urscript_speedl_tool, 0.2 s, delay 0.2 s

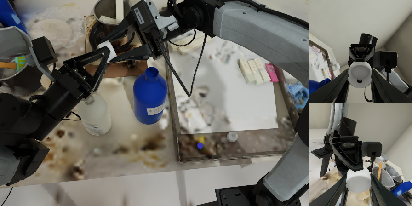R -58 368 290, -88 14 -45, -46 -43 78, 37. L -74 373 279, 66 -28 70, 9 -89 -44, 37. Camera 702, 6 90 44, 100 -6 0

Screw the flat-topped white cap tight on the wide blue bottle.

speedl(in_tool([0.003, 0.000, 0.000, 0.01, -0.01, -0.01]), a=5) # right
rq_move(176) # right
speedl(in_tool([0.000, 0.002, 0.000, 0.00, 0.00, 0.00]), a=5) # left
rq_move(176) # left
